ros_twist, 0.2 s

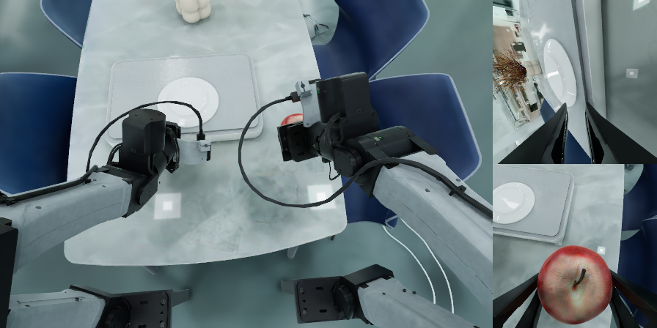R 320 -152 133, 59 15 -79, 24 -97 0, 78. L 378 123 62, 78 -12 -61, -60 11 -79, 28. Camera 52 -7 611, 39 -6 -92, -7 -100 4

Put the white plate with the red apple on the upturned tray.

right_twist: {linear: {x: 0.099, y: 0.100, z: 0.050}, angular: {x: 0.00, y: -0.02, z: 0.20}}
right_gripper: {position: 0.073}
left_twist: {linear: {x: -0.052, y: 0.028, z: 0.139}, angular: {x: -0.10, y: -0.02, z: 0.07}}
left_gripper: {position: 0.028}
